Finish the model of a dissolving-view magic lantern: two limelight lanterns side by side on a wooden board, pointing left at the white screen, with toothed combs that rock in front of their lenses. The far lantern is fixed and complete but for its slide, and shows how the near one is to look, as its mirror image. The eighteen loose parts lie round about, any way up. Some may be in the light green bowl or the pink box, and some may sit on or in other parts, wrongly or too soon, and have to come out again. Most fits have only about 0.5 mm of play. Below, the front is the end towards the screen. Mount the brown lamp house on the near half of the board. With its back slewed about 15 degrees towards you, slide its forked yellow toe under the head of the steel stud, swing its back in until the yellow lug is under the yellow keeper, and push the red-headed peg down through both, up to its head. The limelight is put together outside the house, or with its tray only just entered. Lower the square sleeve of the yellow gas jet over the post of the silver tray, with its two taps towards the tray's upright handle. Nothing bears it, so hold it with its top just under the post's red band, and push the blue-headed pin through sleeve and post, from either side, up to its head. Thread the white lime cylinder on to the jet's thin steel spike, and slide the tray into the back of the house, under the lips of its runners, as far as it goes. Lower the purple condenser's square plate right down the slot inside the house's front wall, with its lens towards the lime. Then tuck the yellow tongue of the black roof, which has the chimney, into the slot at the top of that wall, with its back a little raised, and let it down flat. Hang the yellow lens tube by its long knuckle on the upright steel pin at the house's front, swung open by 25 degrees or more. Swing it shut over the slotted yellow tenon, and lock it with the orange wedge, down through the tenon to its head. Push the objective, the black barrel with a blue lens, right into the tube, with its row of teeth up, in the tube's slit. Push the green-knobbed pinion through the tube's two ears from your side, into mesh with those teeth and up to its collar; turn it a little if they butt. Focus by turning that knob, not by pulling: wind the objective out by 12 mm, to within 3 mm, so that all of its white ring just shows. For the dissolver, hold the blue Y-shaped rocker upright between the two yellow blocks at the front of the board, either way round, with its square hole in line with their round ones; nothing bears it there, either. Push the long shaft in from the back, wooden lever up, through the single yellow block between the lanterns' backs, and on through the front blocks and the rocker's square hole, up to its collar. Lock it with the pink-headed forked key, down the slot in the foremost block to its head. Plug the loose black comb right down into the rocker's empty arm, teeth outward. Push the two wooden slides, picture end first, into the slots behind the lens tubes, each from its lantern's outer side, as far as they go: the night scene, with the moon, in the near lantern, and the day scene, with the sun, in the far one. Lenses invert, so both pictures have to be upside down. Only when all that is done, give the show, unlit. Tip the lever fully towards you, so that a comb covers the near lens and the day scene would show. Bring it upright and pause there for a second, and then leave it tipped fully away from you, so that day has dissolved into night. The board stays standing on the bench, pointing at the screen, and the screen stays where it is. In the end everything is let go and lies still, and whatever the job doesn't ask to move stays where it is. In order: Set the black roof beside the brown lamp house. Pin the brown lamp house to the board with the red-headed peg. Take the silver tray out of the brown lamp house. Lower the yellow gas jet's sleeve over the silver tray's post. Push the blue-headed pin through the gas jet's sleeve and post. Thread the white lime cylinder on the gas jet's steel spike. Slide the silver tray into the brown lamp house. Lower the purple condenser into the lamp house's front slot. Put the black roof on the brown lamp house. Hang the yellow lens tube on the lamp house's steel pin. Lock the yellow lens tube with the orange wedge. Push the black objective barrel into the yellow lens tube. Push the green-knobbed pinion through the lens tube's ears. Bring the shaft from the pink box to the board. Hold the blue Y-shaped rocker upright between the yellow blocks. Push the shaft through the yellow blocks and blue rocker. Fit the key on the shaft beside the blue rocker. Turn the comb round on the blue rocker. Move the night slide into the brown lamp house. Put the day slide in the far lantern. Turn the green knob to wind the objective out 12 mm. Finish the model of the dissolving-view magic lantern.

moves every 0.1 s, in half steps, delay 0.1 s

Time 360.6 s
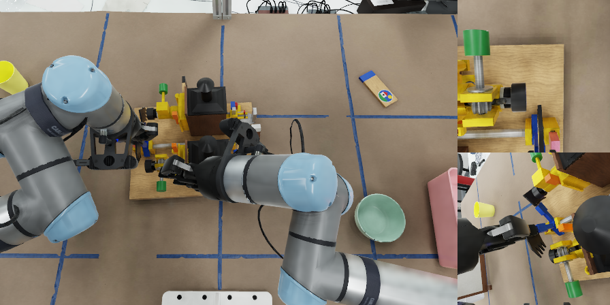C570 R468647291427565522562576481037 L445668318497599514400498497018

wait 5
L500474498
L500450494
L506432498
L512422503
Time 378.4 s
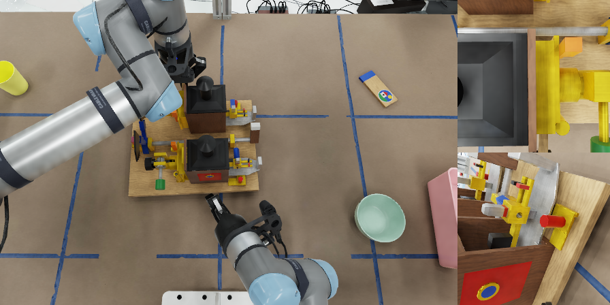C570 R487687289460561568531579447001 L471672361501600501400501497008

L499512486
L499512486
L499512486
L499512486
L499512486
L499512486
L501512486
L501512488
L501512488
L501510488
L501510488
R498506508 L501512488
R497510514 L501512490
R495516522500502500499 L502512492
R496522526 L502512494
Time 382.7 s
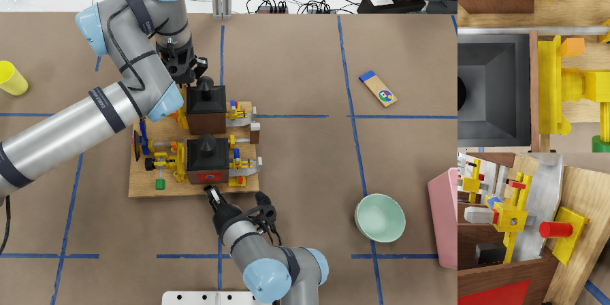C570 R486692295461561569529579447001 L471674361501600500400501497018

R504510496 L498504498
R504510496
R504510496
R504510496
R504510496
R504510496
R504510496
R504510496
R504510496
R504510496
R504510496 L501498510
R504510496 L499500520
R504510496 L499498524
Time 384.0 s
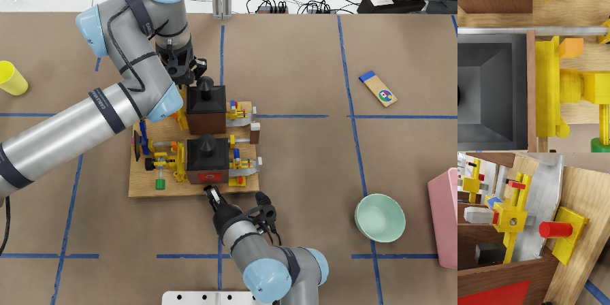C570 R486692295461561569529580447000 L471675361500600500400500497018

R504510496 L500496526
R504510496 L499496520
R504510496 L501496514
R504510496 L501496510502498500482
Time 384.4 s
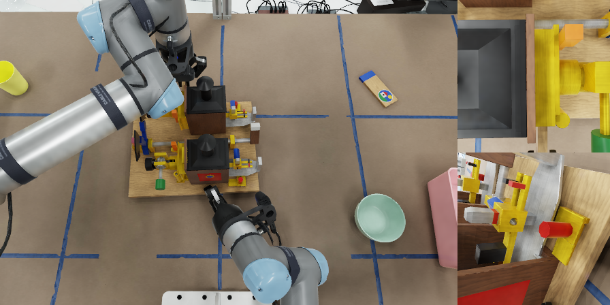C570 R486692295461561569529580447000 L470675363500600499400500497018

R504510496 L500494508502498500482
R504510496 L500494506502498500482
R504510496 L500494506
R504510496 L500496504502500500492
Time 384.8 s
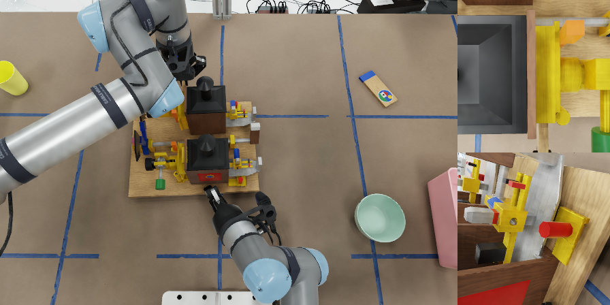C570 R486692295461561569529580447000 L470675364500600500400500496008

R504510496 L502496504500500500492
R504510496 L502496502500500500492
R504510496 L502496502
R504510496
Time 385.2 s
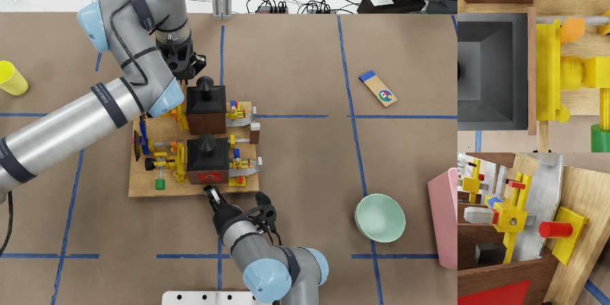C570 R486692295461561569529580447000 L470674364500600500400500496008

R504510496
R504510496
R504510496
R504510496
R504510496
R504510496
R504510496
R504510496
R504510496
R504510496
R504510496
R504510496
R504510496
R504510496
R504510496
R504510496 L500498500
R504510496 L500496502
R504510496 L500496504
R504510496 L498496508
R504510496 L499496514
R504510496 L497498518
R504510496 L497498524
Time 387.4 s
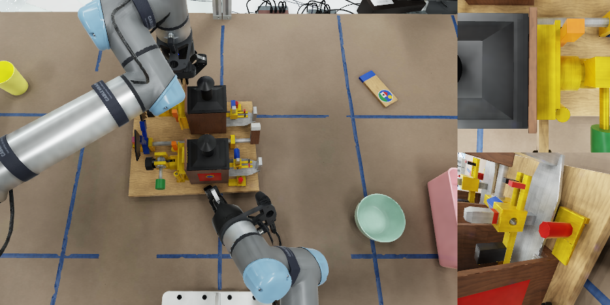C570 R486692295461561569529580447000 L471674364500600499400500496008

R504510496 L496498528
R504510496 L496498528
R504510496 L495498524
R504510496 L495498520
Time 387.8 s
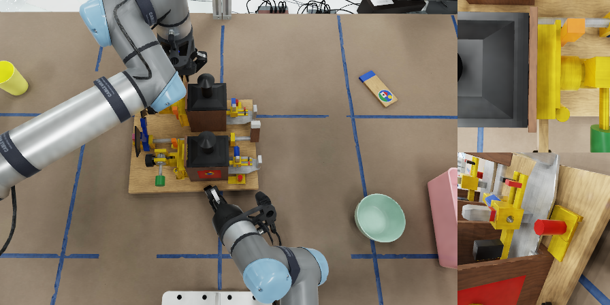C570 R486692295461561569529580447000 L471674367500600499400500496008

R504510496 L495496516
R504510496 L495496512
R504510496 L495496510
R502506498 L496500504
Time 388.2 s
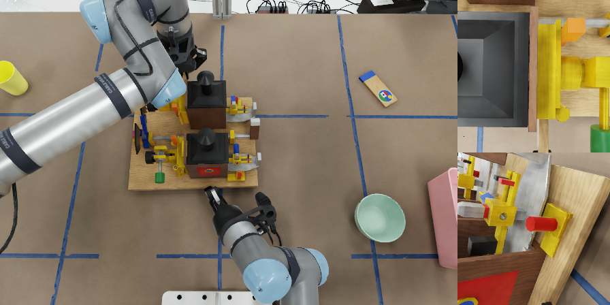C570 R486693295461561569530579447001 L471674368500600499400500496008

R502504498
hold
hold
hold
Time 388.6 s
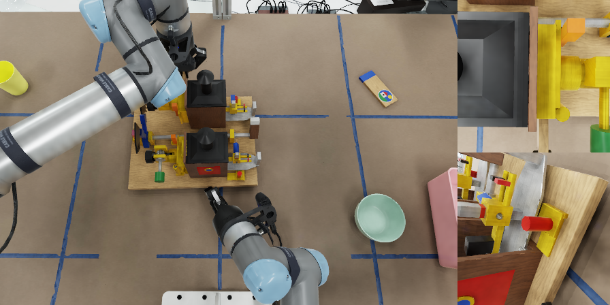C570 R486694295461561569530579447001 L471674369500600500400500496008

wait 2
R500488502 L498504500500500500514
R500478502 L498504500500500500510
R487476511502502502499 L498504500500500500510
R475474522504502504499 L498504500500500500510
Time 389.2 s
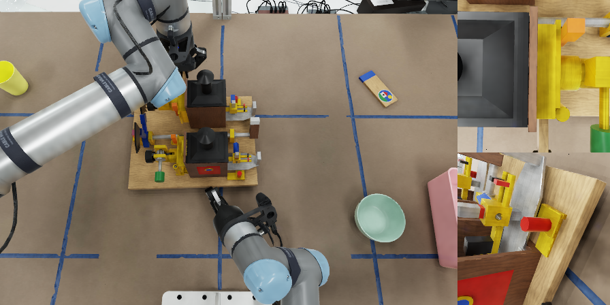C570 R486693295462562569530579446001 L471673369500600500400500496013

R464484530508504504499 L498500502
R456490537510504505499 L500496508500502500500
R466500530508504504499 L501492512
R475504524506502504499 L503488516500504500500
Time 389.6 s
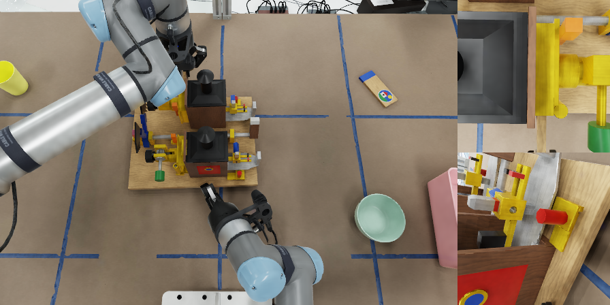C570 R484692297462560570529580448001 L470673370500600500400500496018

R485506515 L503490512
R492508508 L502494508
R496508504 L500496504
R502510500
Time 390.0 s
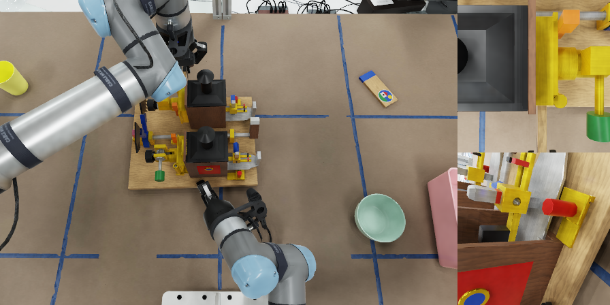C570 R481692299461558572527582449001 L471672372500600501400500498018

R504512500
R506514498
R506514498
R506514498
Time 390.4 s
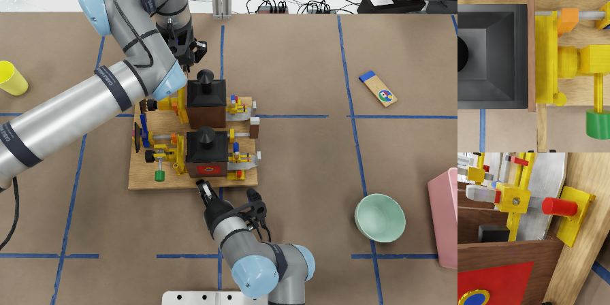C570 R481692299461557573526582450000 L471671372500600501400500498018

R506514498
R506514498
R506514498
R504514498
R504514498
R504514498
R506514498
R506514498
R506514498
R504514498
R504514498
R504514498 L502500502
R504514498 L502500506
R504514498 L502500506
R504514498 L502500506
R504514498 L500500504500500500482
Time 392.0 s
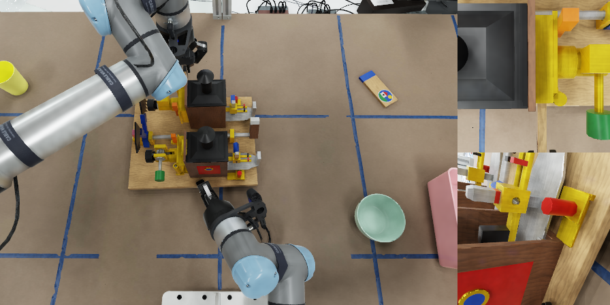C570 R481692299461556573526583450000 L471672372500600500400500498018

R504514498 L500498504500500500482
R504514498 L498498502500500500482
R504514498
R504514498 L500498502500500500492
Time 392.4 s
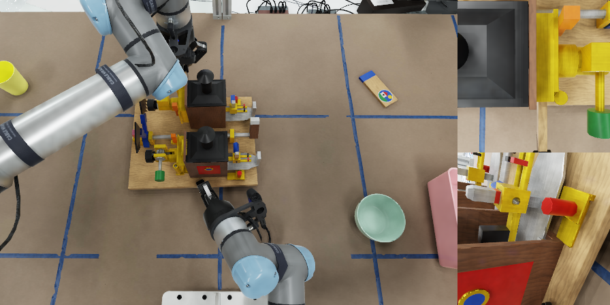C570 R481692299461556573526583450000 L471672372500600500400500498008

R504514498 L500498502500500500492
R504514498 L500498502500500500492
R504514498
R504514498
R504514498
R504514498
R504514498
R504514498
R504514498
R504514498
R504514498
R504514498
R504514498
R504514498
R504514498
R504514498
R504514498
R504514498
R504514498
R504514498
R504514498 L500498500
R504514498 L500498504
R504514498 L498498506
R504514498 L499498510
R504514498 L499498512
R504514498 L499498514
R504514498 L499498512
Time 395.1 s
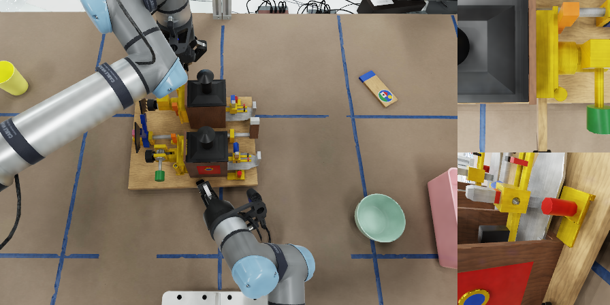C570 R481692299461556573526583450000 L471672373500600500400500498008

R504514498 L499498510
R504514498 L498498506
R504514498 L498498504
R504514498
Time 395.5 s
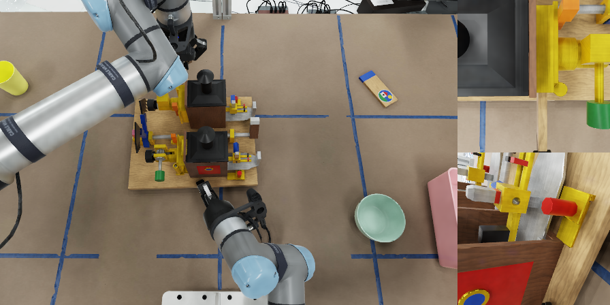C570 R481692299461556573526583450000 L471672374500600500400500498008

R504514498
R504514498
R504514498
R504514498
R504514498
R504514498
R504514498
R504514498
R504514498
R504514498 L498500506
R504514498 L498500508
R504514498 L499500514
R504514498 L499498520
R504514498 L497500522
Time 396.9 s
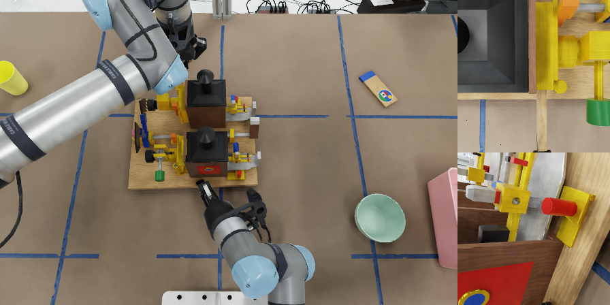C570 R481692299461556573526583450000 L471671375500600500400500498008

R504514498 L497500524
R504514498 L497500522
R504514498 L499500520
R504514498 L499500514
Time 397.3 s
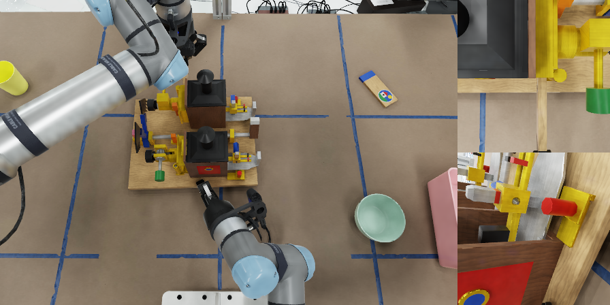C570 R481692299461556573526583450000 L471671378500600500400500498008

R504514498 L498500508
R504514498 L498500504
R504514498
R504514498
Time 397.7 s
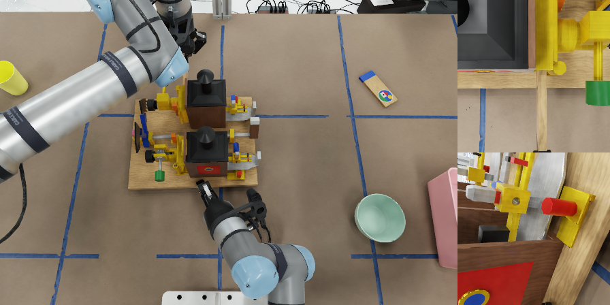C570 R481692299461556573526583450000 L471671379500600500400500498008

R504514498
R504514498
R504514498
R504514498
R504514498
R504514498
R504514498
R504514498
R504514498 L500502504
R504514498 L500502508
R504514498 L499502516
R504514498 L501502522
R504514498 L502502526
R504514498 L502502530
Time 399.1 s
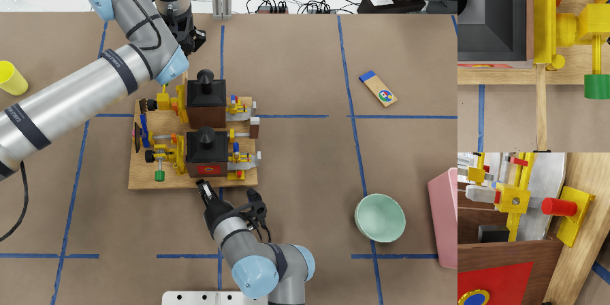C570 R481692299461556573526583450000 L470671381500600500400500498008

R506514498 L502500534
R504514498 L502500536
R504514498 L502500536
R504514498 L502500534
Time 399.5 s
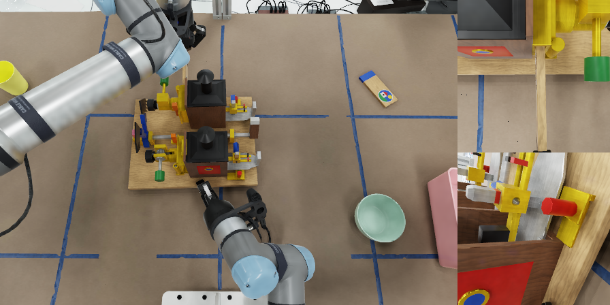C570 R481692299461556573526583450000 L470671385500600500400500498008

R504514498 L504500530
R504514498 L503500524
R504514498 L503500516
R504514498 L503500510
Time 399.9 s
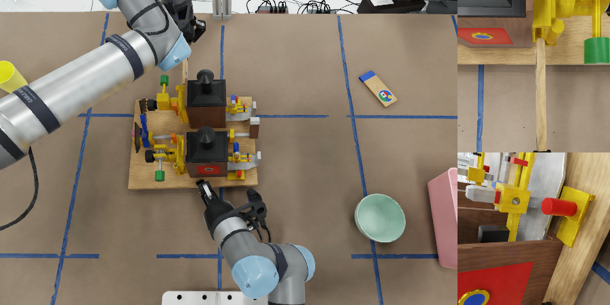C570 R481692299461556573526583450000 L470671389500600500400500498008

R504514498 L504500504
R504514498 L504500502
R504514498 L504500500
R504514498 L504500500
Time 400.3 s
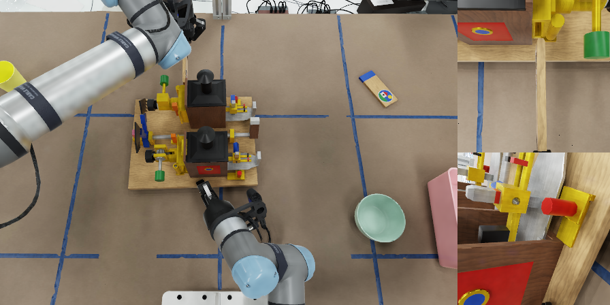C570 R481692299461556573526583450000 L470671390500600500400500498008

R504514498
R504514498
R504514498
R504514498
R504514498
R504514498
R504514498
R504500496 L500454498
R504484496 L500408498
R515466477 L498364498
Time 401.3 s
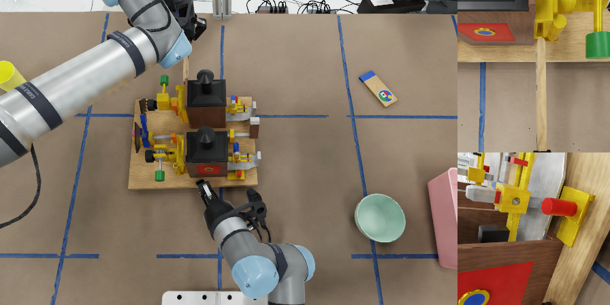C570 R481692299461557573526582450000 L471670390500600500400500498008

R524450461 L492338500
R535430450496482494499 L492324498
R545420445489464489499 L492316498
R555414445483436483499 L493328482
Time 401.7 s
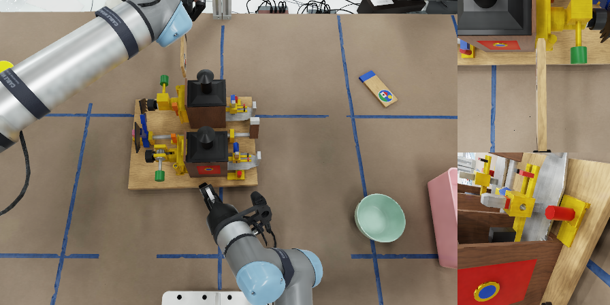C570 R483689296461558572528582450001 L471654390500600500400500498008

R561408446479416479499 L496340468
R565402450481400483499 L500370434
R569396448485390489499 L500402404
R569392448492384500499 L498440368500502500492
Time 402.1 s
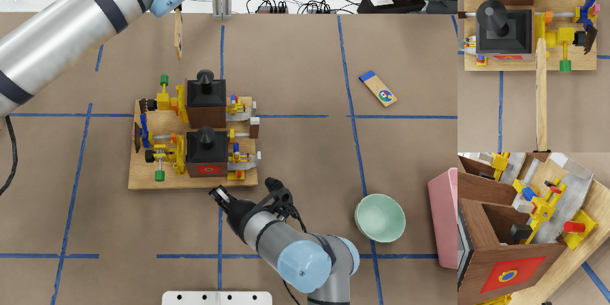C570 R491678289447567551551574455001 L471632386500600500400500498008

R571392448496382508499 L496466342500506500492
R567398452501390518499 L500486328500522500492
R565404454506398526499 L499496324500538500492
R556418463506414528499 L500500328500562500492
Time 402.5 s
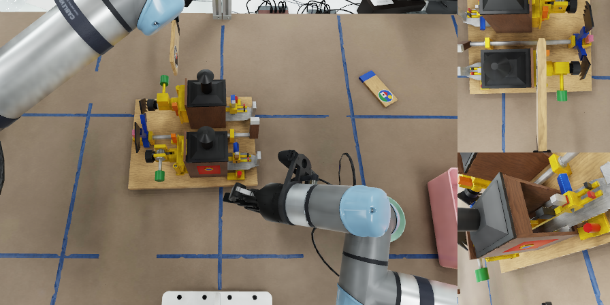C570 R498667283428567518565574481001 L471626369501600501400501502008

R550434469508430526499 L500502334500580500492
R535454480505452518499 L498504340500598502492
R523470489505470512499 L499504344500612502492
R512482495502484506499 L499504348500620502492
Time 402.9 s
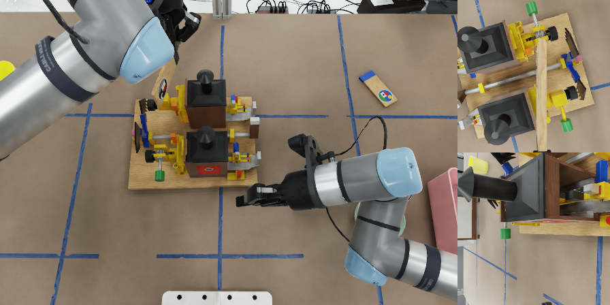C570 R504659279420560496560580502001 L472626349501600500405501532008

R504490500502492504499 L499504352500626502492
R502494500 L499502358500628500492
R500494502 L500502364500626500492
R500496502 L500502370500626500492
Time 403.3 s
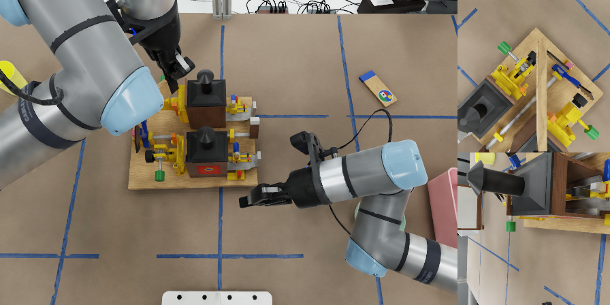C570 R505657278419558492558581505001 L472626332501600500434500575008

L500504374500626500492
L501504376500626500492
L499504378500626500492
L499502378500628500492
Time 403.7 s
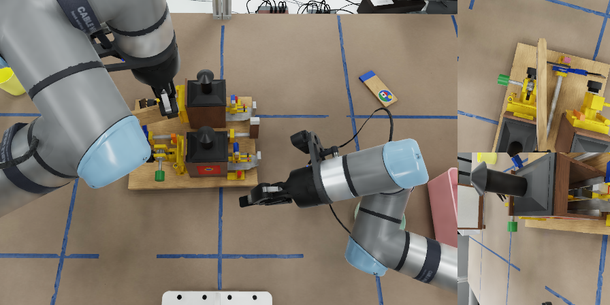C570 R505657279419558492557582506001 L472626318501600500474500597008

L499502378500628500492
L499502378502628500492
L499502378502628500492
L499502378502628500492
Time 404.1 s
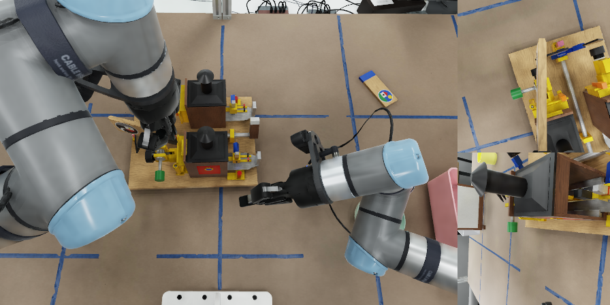C570 R505657279419558492557582506001 L473626302501600499534500594008

L499502378502628500492
L499504380500626500492
L501504382500626500492
L499514390500616500492
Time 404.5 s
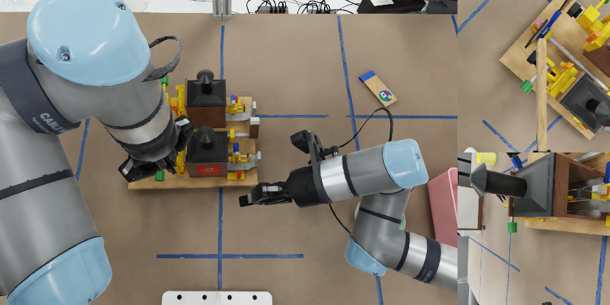C570 R505657279419558492557582506001 L473626287501600500577499563008

L500522398502608500492
L499548412502592500492
L499574422502580500492
L499610444500558500492
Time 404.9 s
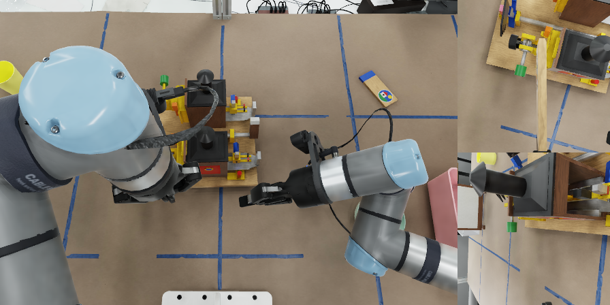C570 R505657279419558492558582506001 L473629275501600499597499523008

L500640462500538500492
L499664478500522500492
L499680488500512502492
L498674496
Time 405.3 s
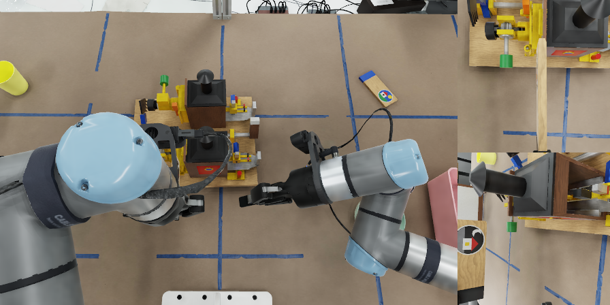C570 R505657279419558492558582506001 L474644270501600499600499503008

L496664500
L496638504
L496616506
L496580506
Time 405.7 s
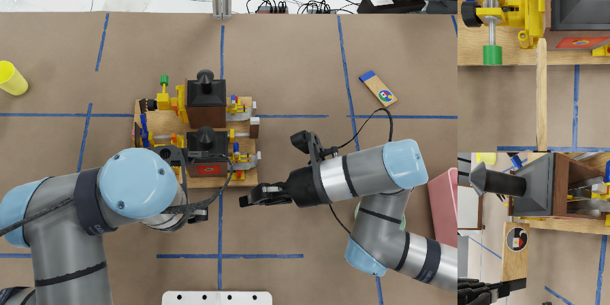C570 R505657279419558492558582506001 L474661270501600499600499501008

L496552504
L496528502
L496516500
L498508500
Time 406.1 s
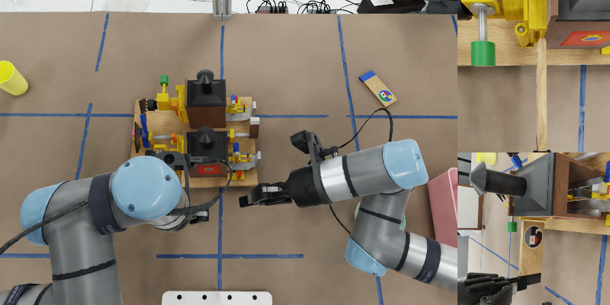C570 R505657279419558492557582506001 L474670270501600499600499501008

L498504498
hold
hold
hold
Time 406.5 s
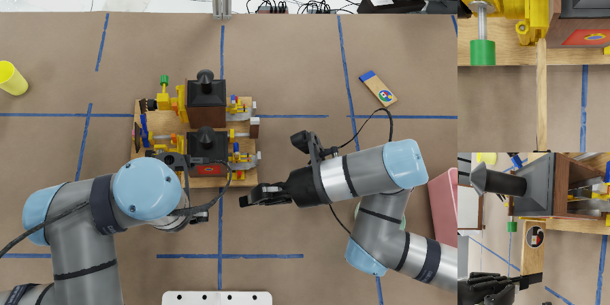C570 R505657279419558492557582506001 L473672270500600499600500501008

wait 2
L500498502
L500500504502498498492
L500500506
L501502510504498498492
L501502510
L501502512
L501500512
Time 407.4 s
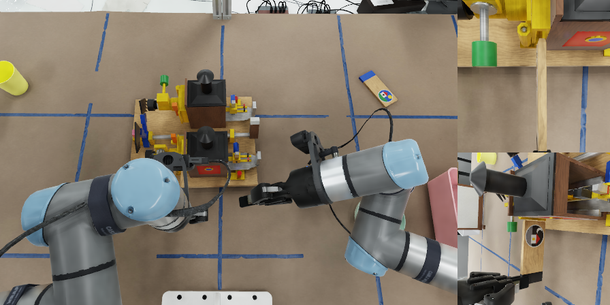C570 R505657279419558492557582506001 L473672271501600500600499502008

L499500510
L499502512
L499502510
L501502510
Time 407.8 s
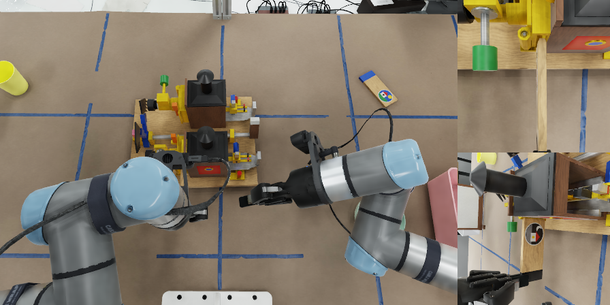C570 R505657279419558492557582506001 L473672272501600501600499502008

L501502510
L501500510
L501500512
L501500512
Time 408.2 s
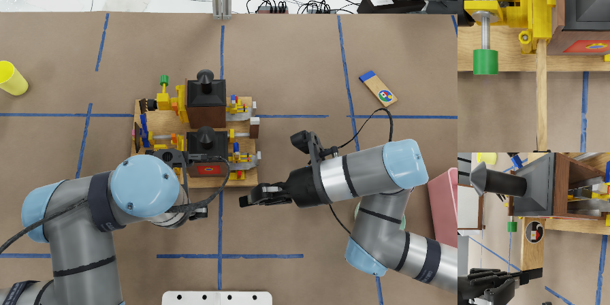C570 R505657279419558492557582506001 L473672273501600501600499502008

L501500512
L503500510
L502500508
L502500506
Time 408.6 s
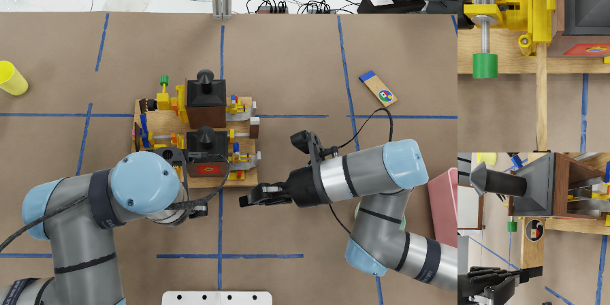C570 R505657279419558492557582506001 L473672274501600501600499502008

L502500504
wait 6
L500500504
L498500508
L499500516
L499500522
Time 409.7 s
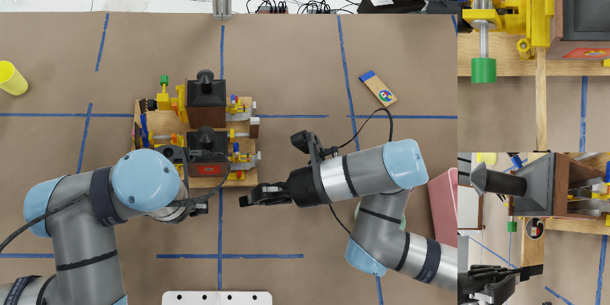C570 R505657279419558492557582506001 L473672275501600501600499502008

L498500526
L498500528
L498500530
L498500530
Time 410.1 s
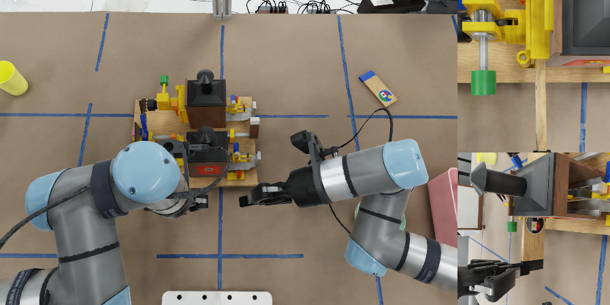C570 R505657279419558492557582506001 L473672277501600501600499502008

L498500530
L498500532
L497502524
L499502516
